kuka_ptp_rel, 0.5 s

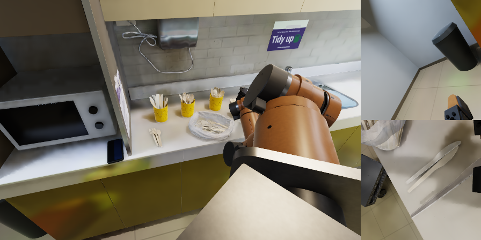R joints 114 -83 155 89 -51 -46 -146, 439 -997 57, 13 24 -96, 30 92 27, 0, tips -100 -88 133, -84 -93 130, -43 -76 100, -37 -90 43, -19 -109 34. L joints -84 -73 -134 33 -72 -84 41, 565 510 -243, 86 31 -41, 31 -95 -8, 151, tips -95 46 167, -183 208 115, -160 232 110, -37 90 43, -18 109 35. Torso joints 608. Base. Head -45 38. Camera 77 -41 689, 56 -55 -61, -71 -71 -1

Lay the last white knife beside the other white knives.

R: PTP_REL {A1 -3.58, A2 -0.70, A3 -1.47, A4 -3.91, A5 -2.79, A6 2.46, A7 8.23}
SET_base({forward 0.0, left 0.0, turn_left -0.05})
